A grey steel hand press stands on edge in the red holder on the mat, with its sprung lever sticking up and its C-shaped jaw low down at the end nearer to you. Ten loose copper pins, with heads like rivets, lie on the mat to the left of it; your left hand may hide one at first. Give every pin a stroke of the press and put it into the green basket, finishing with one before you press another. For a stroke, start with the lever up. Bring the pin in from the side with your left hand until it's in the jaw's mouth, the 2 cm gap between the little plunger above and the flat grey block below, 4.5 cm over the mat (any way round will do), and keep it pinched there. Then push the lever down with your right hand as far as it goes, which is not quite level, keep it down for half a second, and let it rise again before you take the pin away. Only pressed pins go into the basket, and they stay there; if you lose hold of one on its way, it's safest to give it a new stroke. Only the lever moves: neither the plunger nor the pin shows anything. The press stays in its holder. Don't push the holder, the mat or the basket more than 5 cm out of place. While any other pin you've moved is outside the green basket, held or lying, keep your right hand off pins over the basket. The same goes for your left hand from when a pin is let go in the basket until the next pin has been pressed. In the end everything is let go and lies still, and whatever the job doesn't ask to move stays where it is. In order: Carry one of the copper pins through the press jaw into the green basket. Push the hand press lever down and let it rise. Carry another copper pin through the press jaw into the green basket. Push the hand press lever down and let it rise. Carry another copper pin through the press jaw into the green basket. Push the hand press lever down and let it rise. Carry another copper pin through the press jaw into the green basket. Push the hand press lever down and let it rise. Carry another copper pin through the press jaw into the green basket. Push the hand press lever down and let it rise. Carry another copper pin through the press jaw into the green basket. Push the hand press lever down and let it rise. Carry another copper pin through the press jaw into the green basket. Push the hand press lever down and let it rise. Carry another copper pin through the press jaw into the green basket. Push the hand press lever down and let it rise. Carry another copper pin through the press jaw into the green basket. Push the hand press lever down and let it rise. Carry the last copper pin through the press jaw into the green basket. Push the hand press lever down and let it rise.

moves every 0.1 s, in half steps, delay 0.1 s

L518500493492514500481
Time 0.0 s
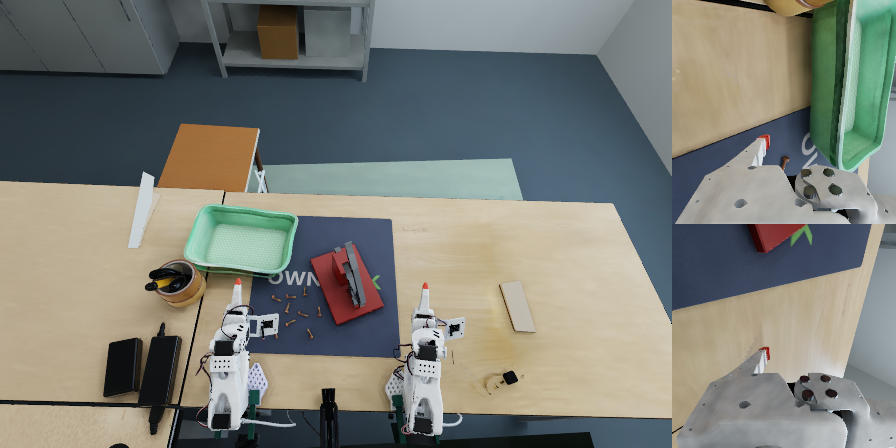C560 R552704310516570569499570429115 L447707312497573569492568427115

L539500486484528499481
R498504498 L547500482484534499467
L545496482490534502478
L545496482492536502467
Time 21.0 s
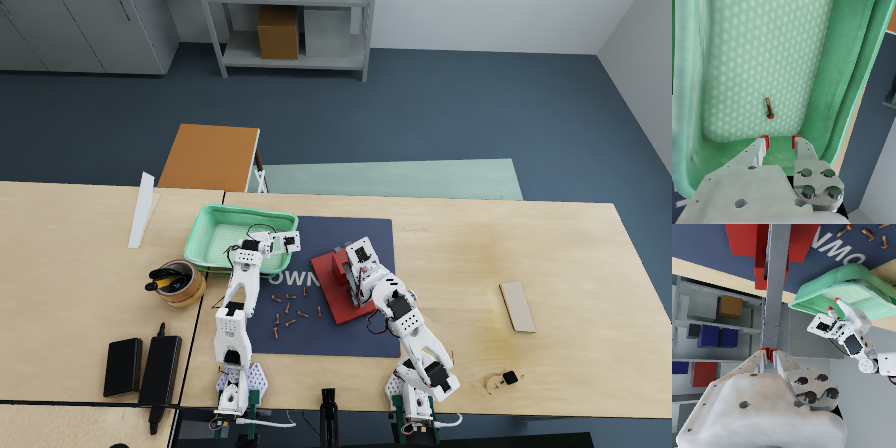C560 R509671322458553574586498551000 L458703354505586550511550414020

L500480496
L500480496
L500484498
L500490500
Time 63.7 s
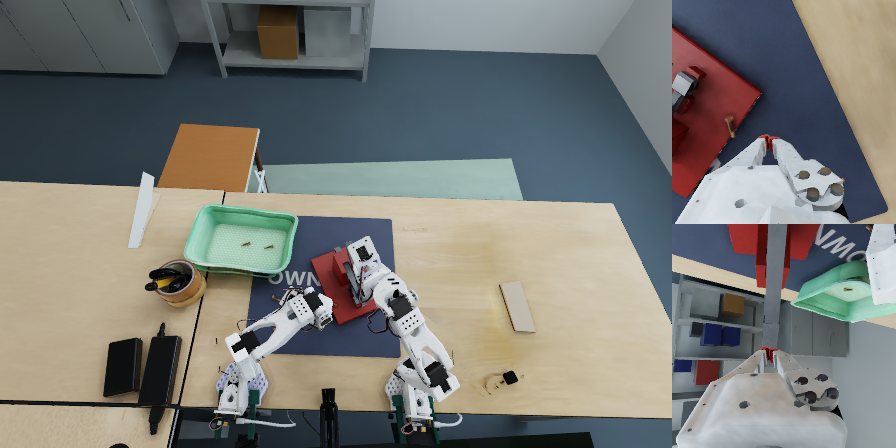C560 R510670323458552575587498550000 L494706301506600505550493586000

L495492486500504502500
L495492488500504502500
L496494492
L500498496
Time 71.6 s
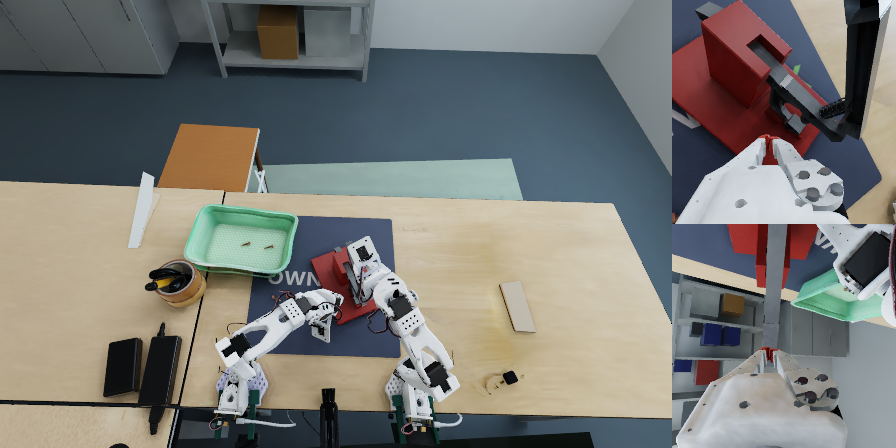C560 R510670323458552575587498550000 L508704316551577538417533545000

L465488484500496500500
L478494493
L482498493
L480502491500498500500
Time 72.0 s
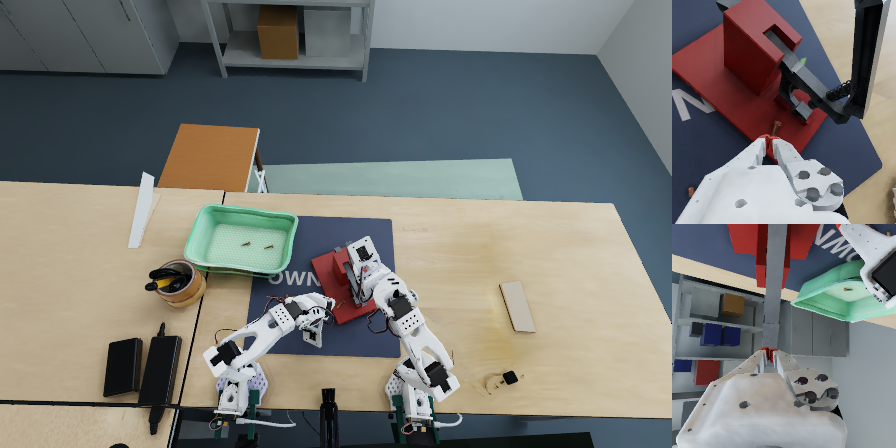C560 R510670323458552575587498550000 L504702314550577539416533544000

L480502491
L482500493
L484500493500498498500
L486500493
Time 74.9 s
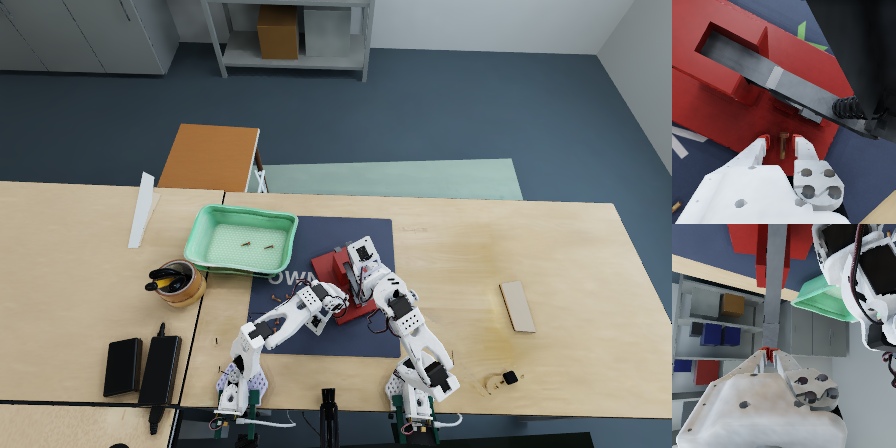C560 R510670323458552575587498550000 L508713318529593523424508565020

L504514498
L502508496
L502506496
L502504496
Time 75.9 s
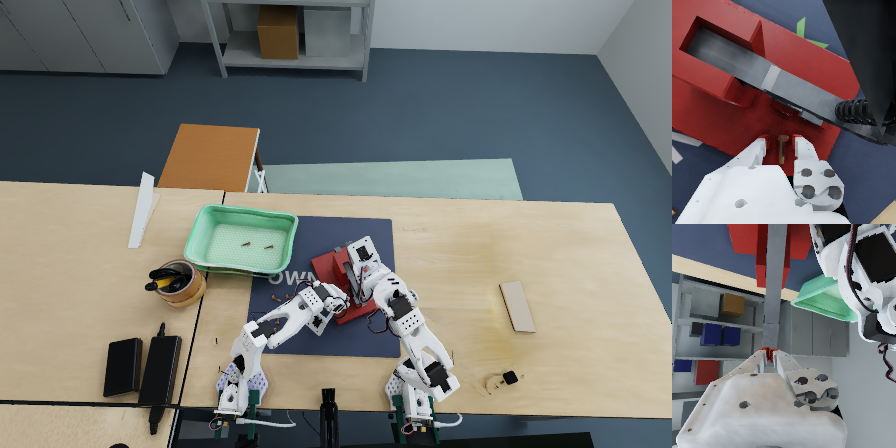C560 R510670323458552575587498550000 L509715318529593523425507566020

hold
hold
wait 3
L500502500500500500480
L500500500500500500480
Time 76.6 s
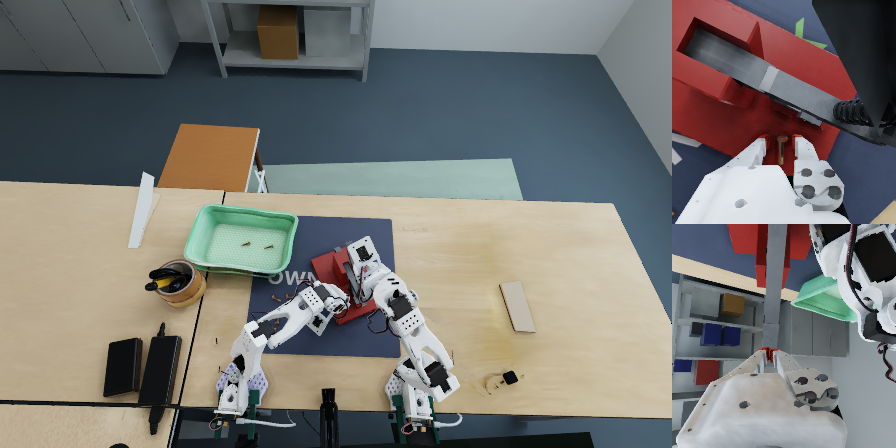C560 R510670323458552575587498550000 L509715318530593523425507566016

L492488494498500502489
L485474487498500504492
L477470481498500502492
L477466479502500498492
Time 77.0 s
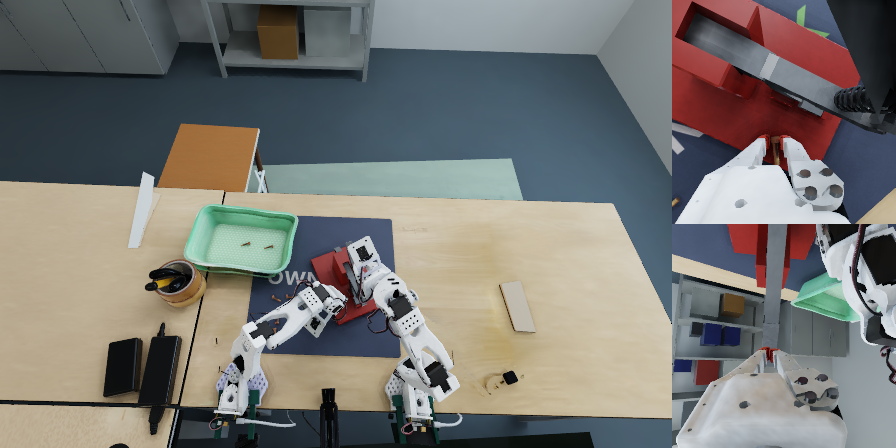C560 R510670323458552575587498550000 L507714316526594521425507566009

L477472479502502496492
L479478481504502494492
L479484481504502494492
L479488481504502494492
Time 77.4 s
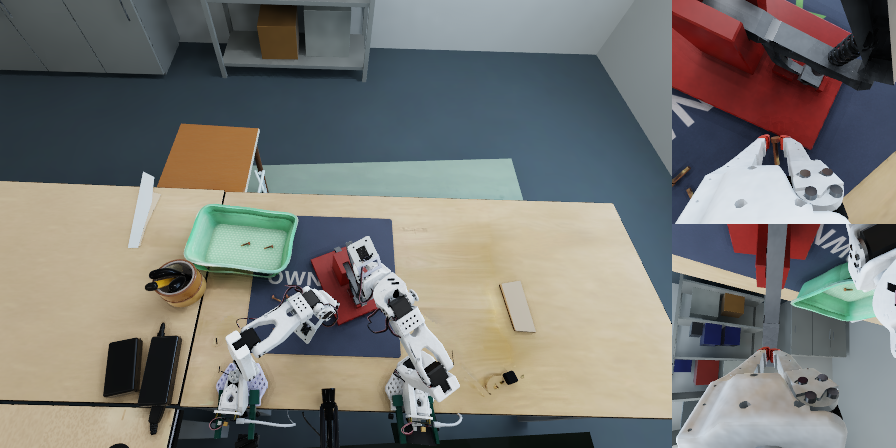C560 R510670323458552575587498550000 L502710311526594520426507567009

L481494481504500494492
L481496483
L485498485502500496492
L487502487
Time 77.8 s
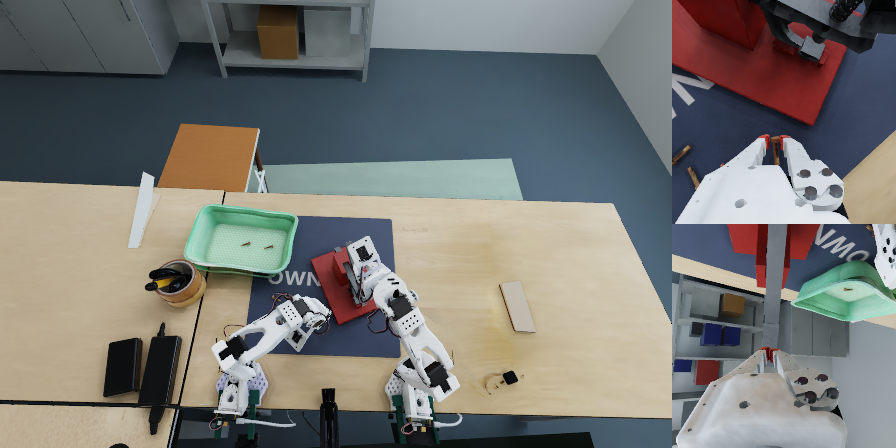C560 R510670323458552575587498550000 L497711307527594520427507568009

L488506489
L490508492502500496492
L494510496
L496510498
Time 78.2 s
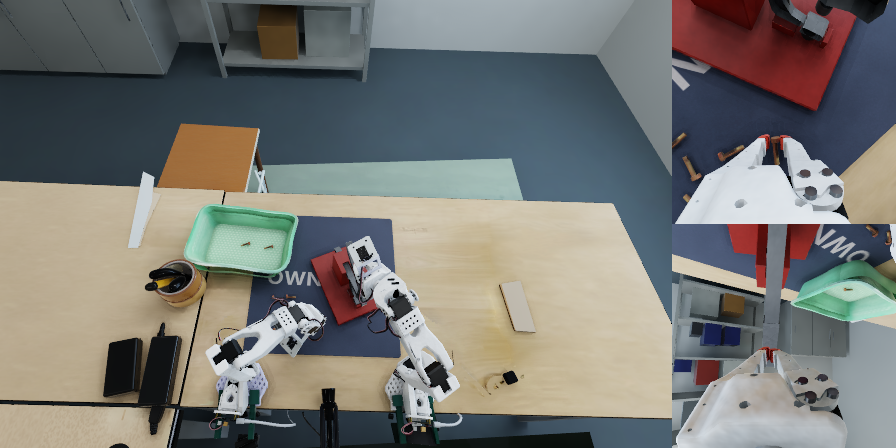C560 R510670323458552575587498550000 L495714304527594520427507568009

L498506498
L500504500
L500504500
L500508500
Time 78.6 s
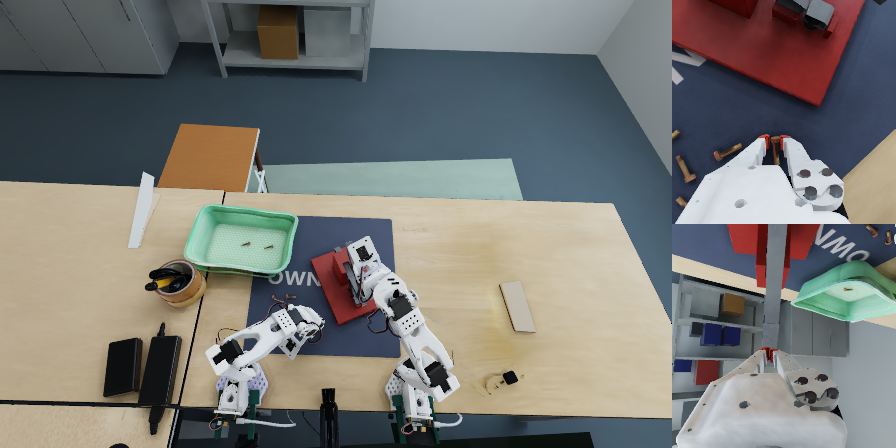C560 R510670323458552575587498550000 L494717304528594520428507569009

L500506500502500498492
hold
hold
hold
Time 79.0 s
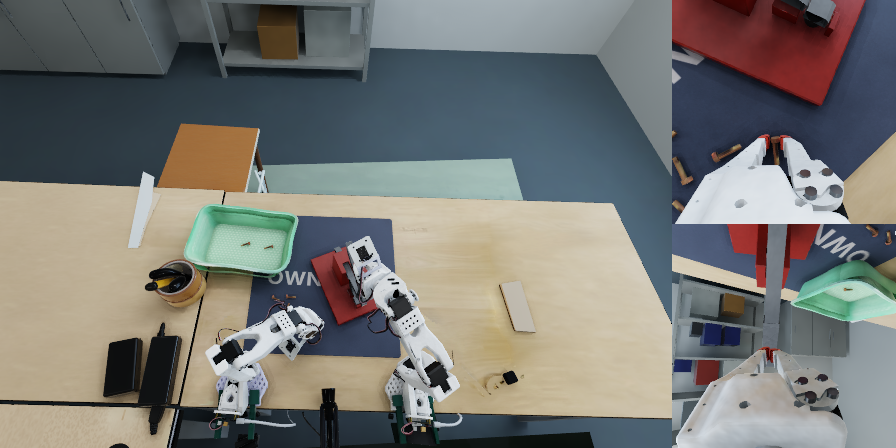C560 R510670323458552575587498550000 L494718304529594521428507569009

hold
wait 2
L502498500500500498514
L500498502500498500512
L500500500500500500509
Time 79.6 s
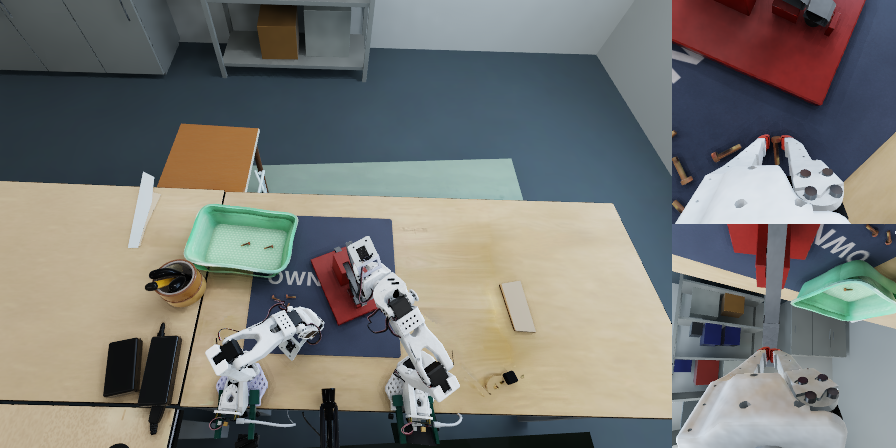C560 R510670323458552575587498550000 L494718304529594521428507569015

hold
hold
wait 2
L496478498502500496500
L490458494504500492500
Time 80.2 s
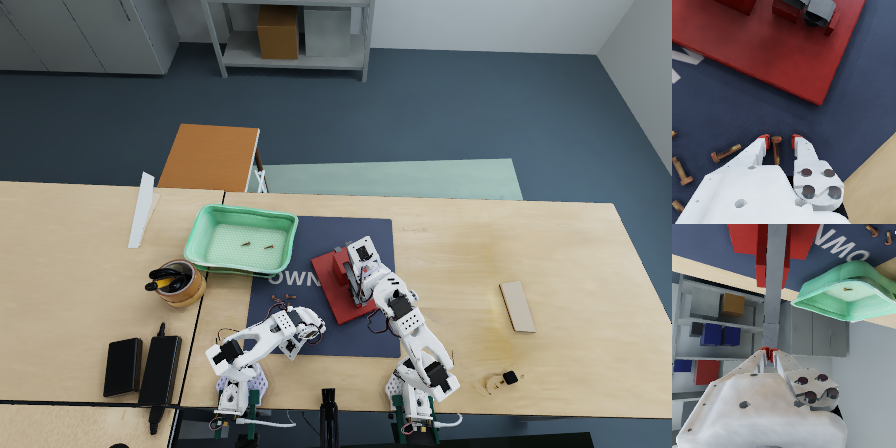C560 R510670323458552575587498550000 L494717304529593521428507569020

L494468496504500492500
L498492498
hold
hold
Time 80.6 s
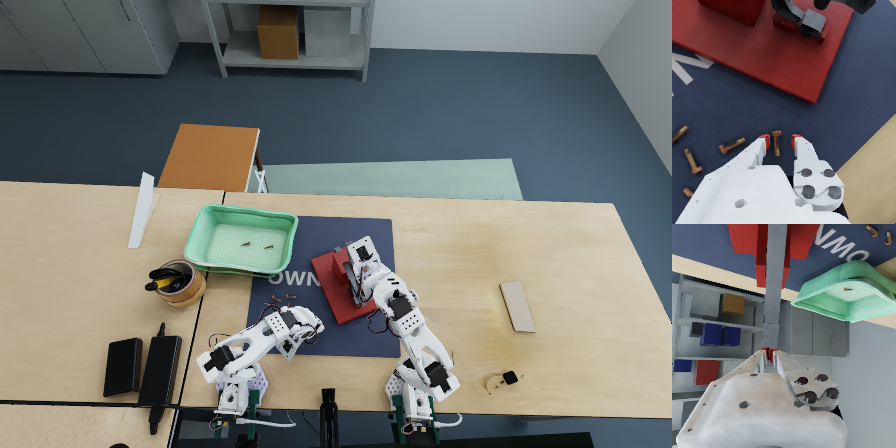C560 R510670323458552575587498550000 L494713303532592523428508569020

hold
L500484500
L500468502500500502500
L502472506494500510500
L498488506487500519500
L496510506483502525500
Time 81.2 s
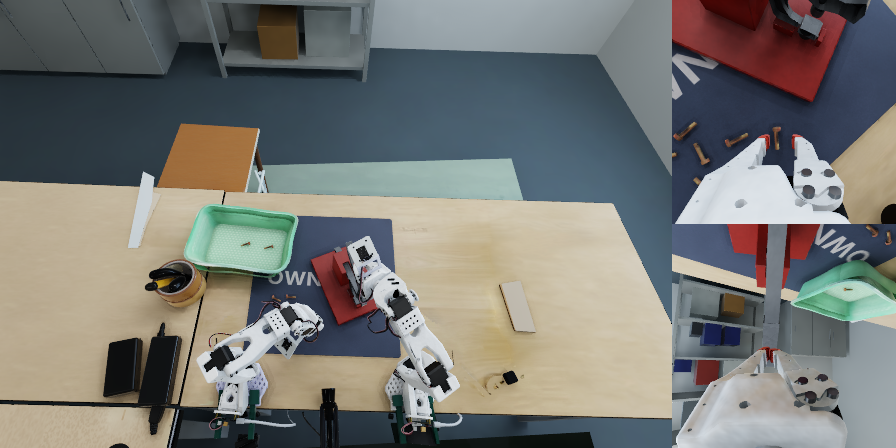C560 R510670323458552575587498550000 L493709303526595519428506569020

L498522506483502525500
L498526504483504525500
L498526504483504525500
L502524506489502516500
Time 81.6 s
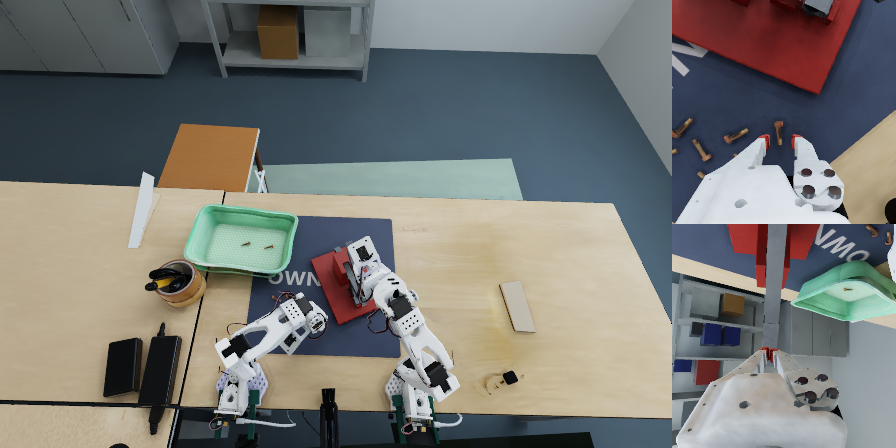C560 R510670323458552575587498550000 L492713303509599506429502570020

L504520506496500506500
L504516506
L504510506
L500512504
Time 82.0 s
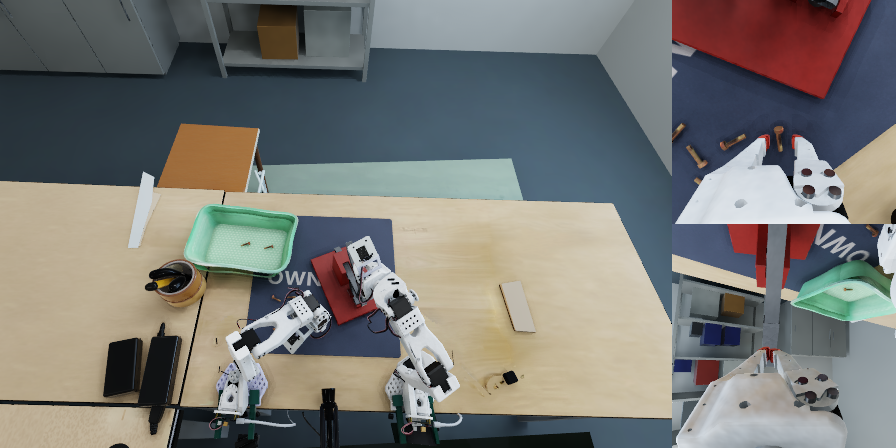C560 R510670323458552575587498550000 L493716303503600503429501571020

L500516504
L498518502
L496516502
L496510502
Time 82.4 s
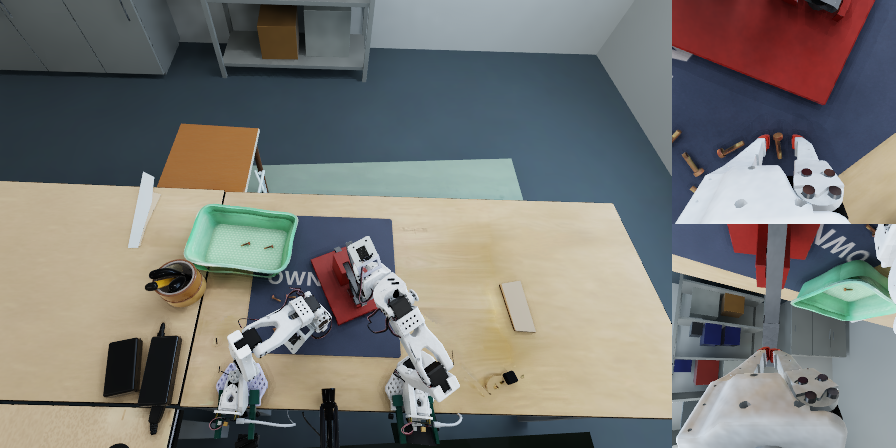C560 R510670323458552575587498550000 L493718304505600504429501571020

L498506502
L496506502
L496506502
L496506502
L496506502
L496506502
L498504500
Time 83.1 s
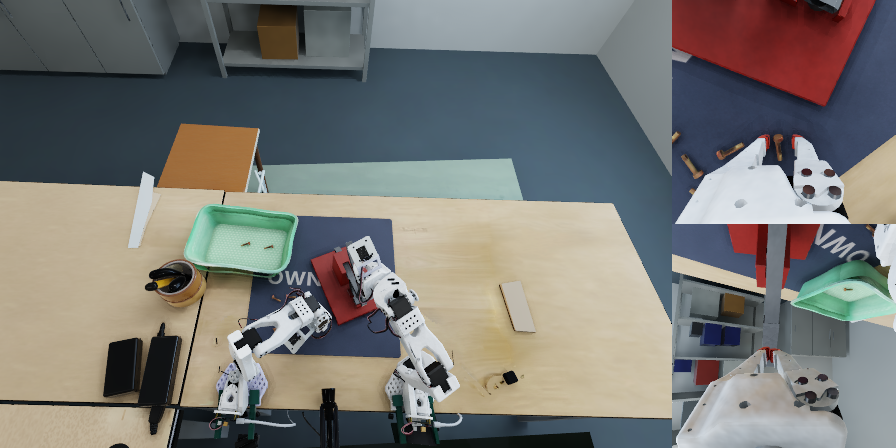C560 R510670323458552575587498550000 L494718304505600504429501571020

L498504500
L498504500
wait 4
L498502498498500502480
L498502500500500502480
L498502498500500502489
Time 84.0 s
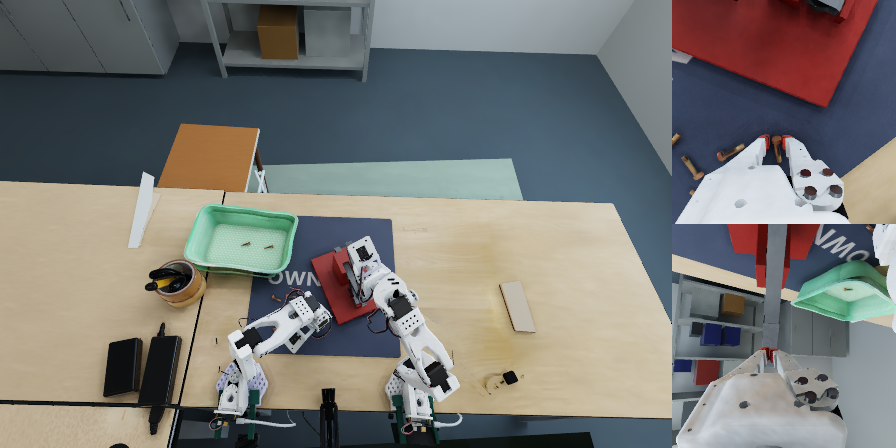C560 R510670323458552575587498550000 L494719304505600504429501571010

L500500500500500500492
L498500498500500502492
L498500498500502500492
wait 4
L500486500500492498492
L500474500502484496492
L506468500507476488492
L518464505513470477492
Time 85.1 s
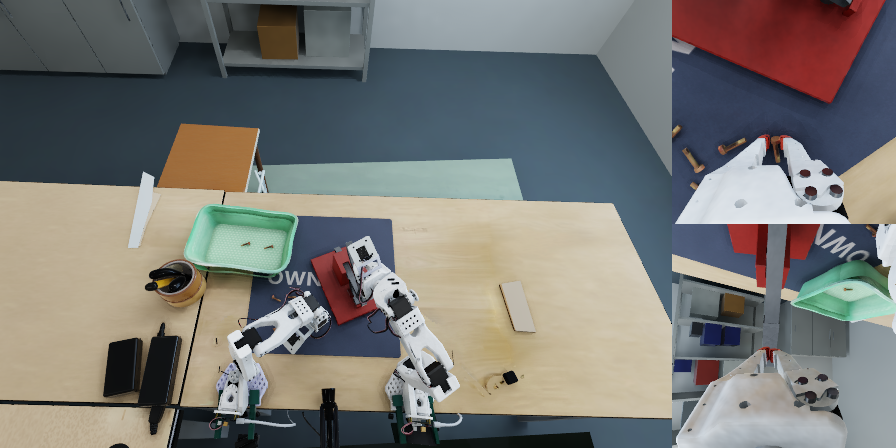C560 R510670323458552575587498550000 L492718303503600502426501567009

L524460507515470473492
L524460507513470473492
L524462507511470473492
L524462505511470471492
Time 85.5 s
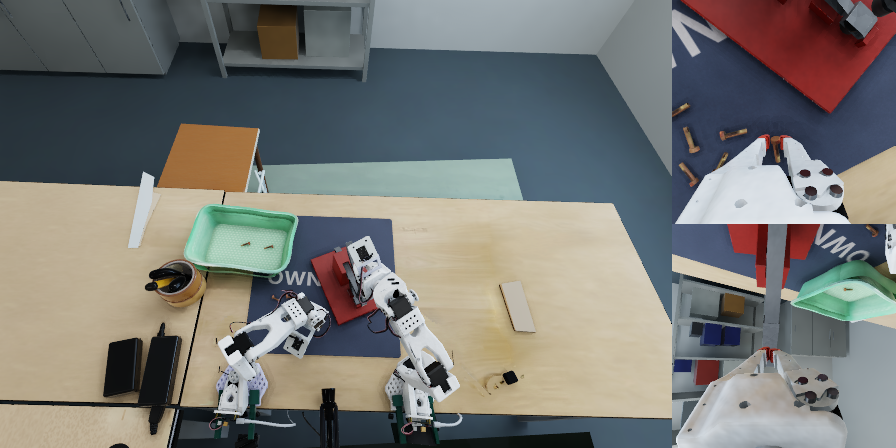C560 R510670323458552575587498550000 L493715304512599509412507547009

L526464505510472468492
L526466507510472468492
L526468505508472468492
L526466505506472468492
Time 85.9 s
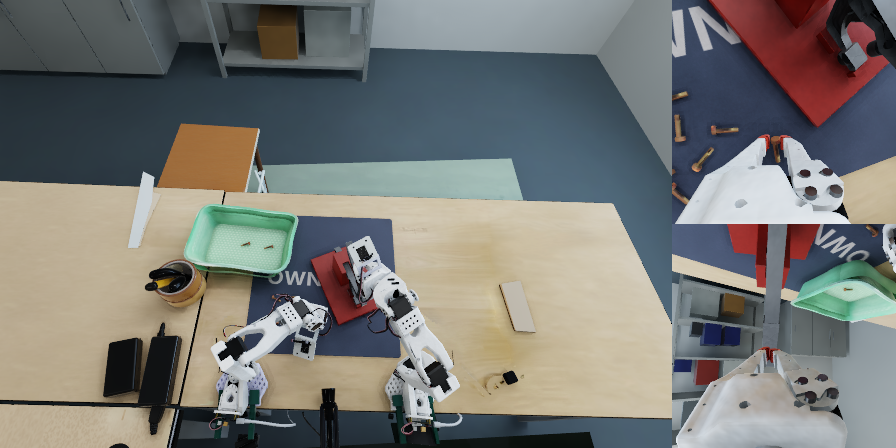C560 R510670323458552575587498550000 L496712306524596517406519527009

L526468505506472468492
L524470503504472466492
L524470503504474466492
L524470505502474466492
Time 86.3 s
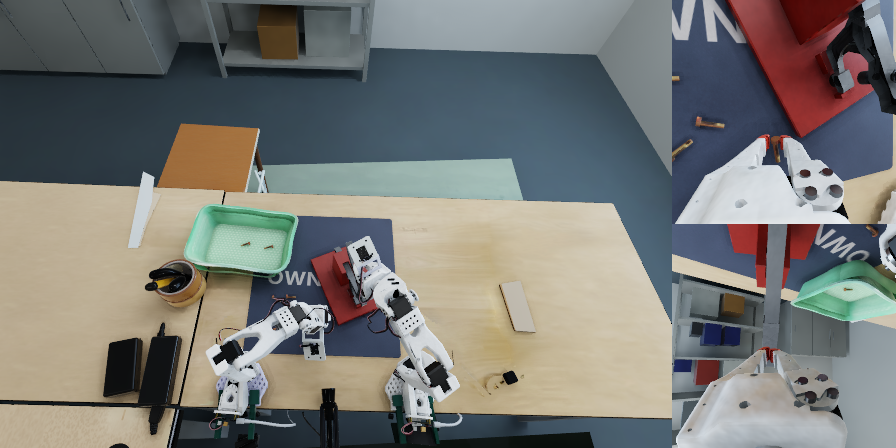C560 R510670323458552575587498550000 L499710306534591523406534506009

L524470505502474466492
L522470503500476466492
L522470503500476464492
L522468503498476464492
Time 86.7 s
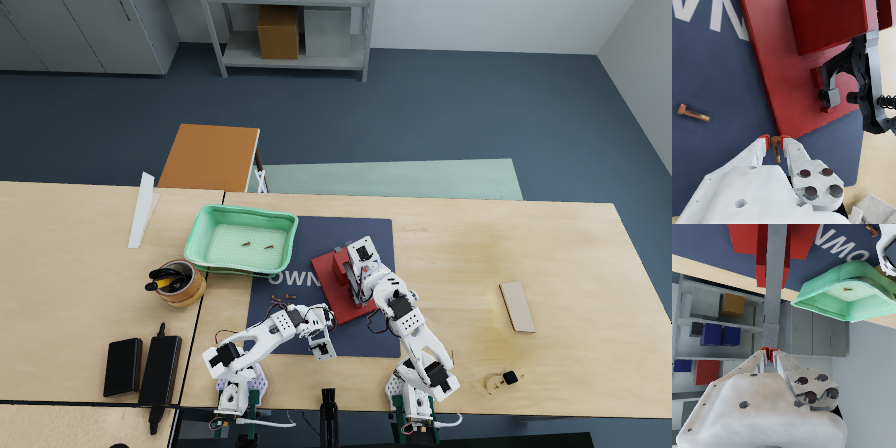C560 R510670323458552575587498550000 L501709307544585529414549487009

L522470503496476464492
L524468503496478462492
L522470503496480464492
L524470503496480464492
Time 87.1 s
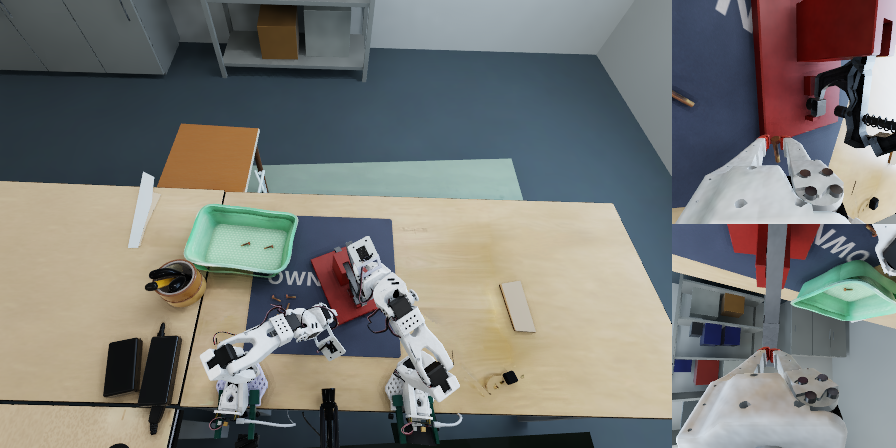C560 R510670323458552575587498550000 L504708308554577534429563469009

L522476503494480466492
L522482503494482466492
L518484503495488476492
L518486503495490478492
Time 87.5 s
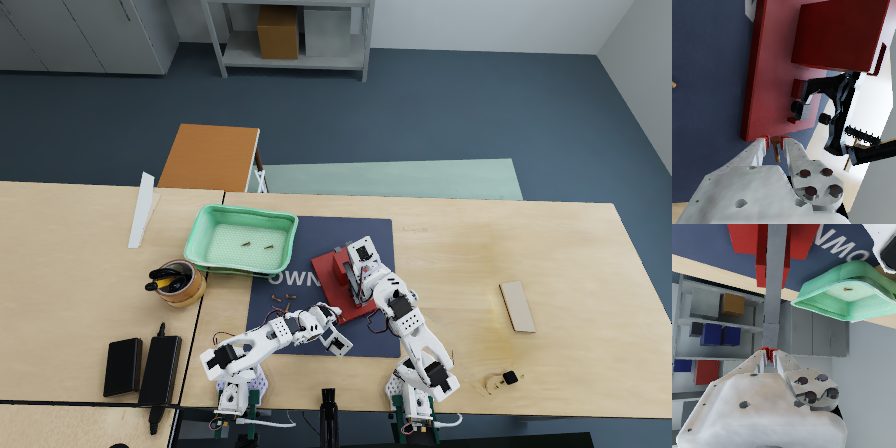C560 R510670323458552575587498550000 L506707309562568539447573457009

L522484505493486470492
L518482503495488476492
L512482501499496486492
L512480501502500490492
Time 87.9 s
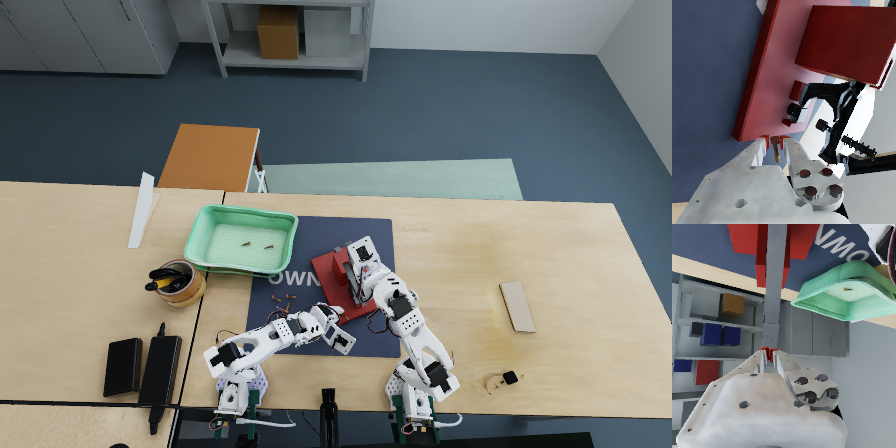C560 R510670323458552575587498550000 L508707310566563541460576449009

L510482498502500492492
L510480498502500490492
L512478499502500490492
L510482500502500492492
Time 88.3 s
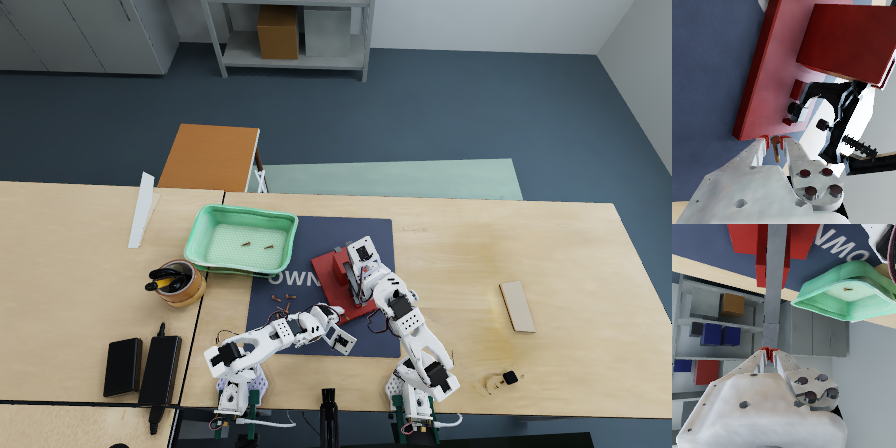C560 R510670323458552575587498550000 L508708310566563541460576448009

L506488502
L504490500
L502492500
L502494500
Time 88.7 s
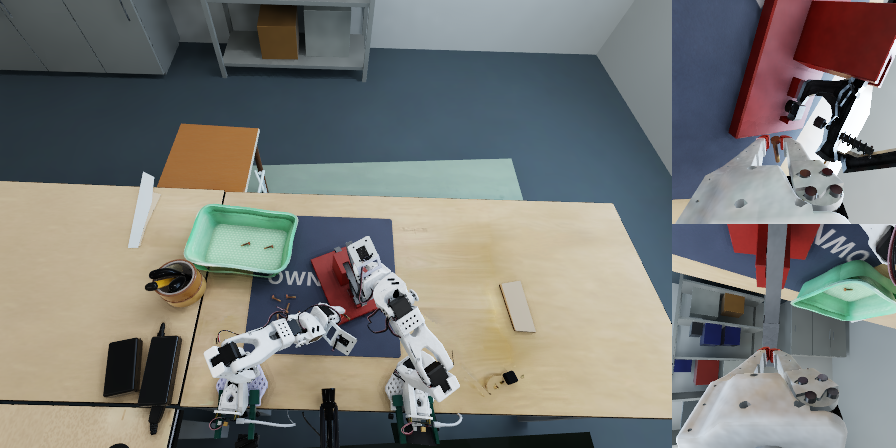C560 R510670323458552575587498550000 L509707310567562541461576448009

hold
hold
L501498514504496496492
L505496528506492494492
L507500530506492494492
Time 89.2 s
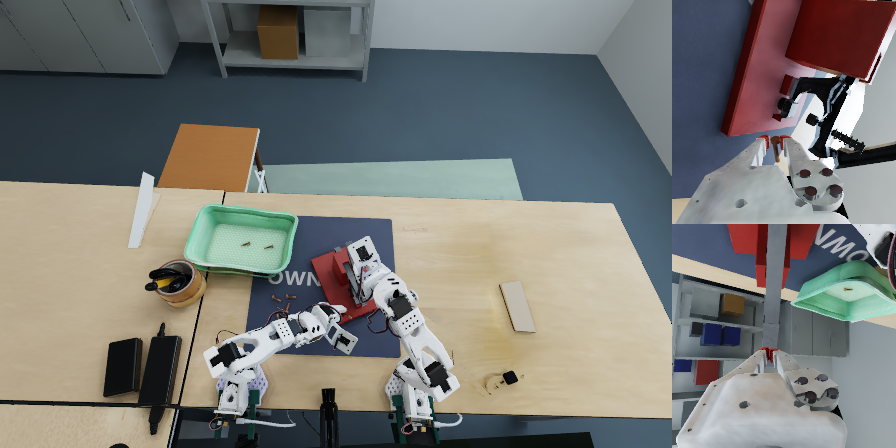C560 R510670323458552575587498550000 L510705311570558542465579450009

L503508526504492496492
L505506524504494496492
L505508524504494496492
L501508516
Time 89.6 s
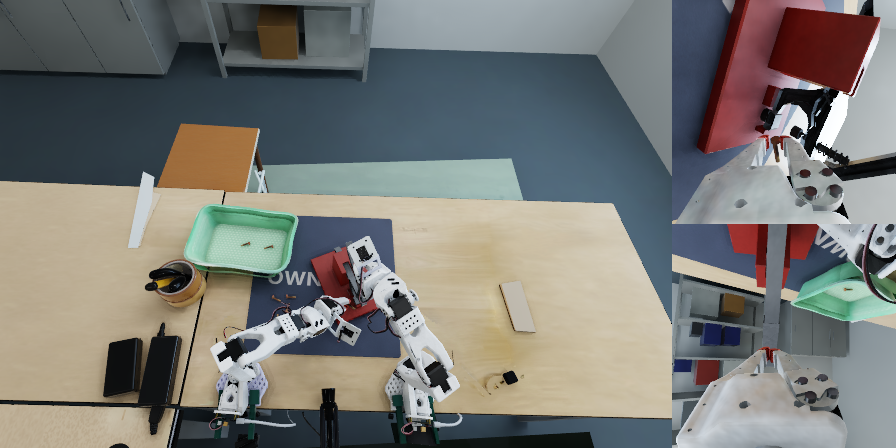C560 R510670323458552575587498550000 L512704316571553547471583451009

L501508512
L505508514502498500492
L505508516502496498492
L505510514502498498492
